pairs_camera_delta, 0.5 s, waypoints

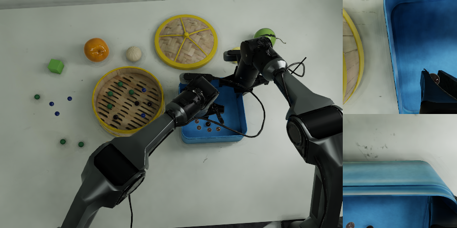R 213 -66 909, 2 43 90, 100 -5 0, 3. L 75 -2 870, 3 22 98, 100 8 -5, 15. Camera 855, -1 -35 -94

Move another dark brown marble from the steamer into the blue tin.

R: position x=+0 y=+0 z=+0 rotation rx=+0.0 ry=+0.1 rz=-0.1 grip=-3 | L: position x=+2 y=+5 z=+21 rotation rx=-0.7 ry=-0.8 rz=+0.5 grip=-6
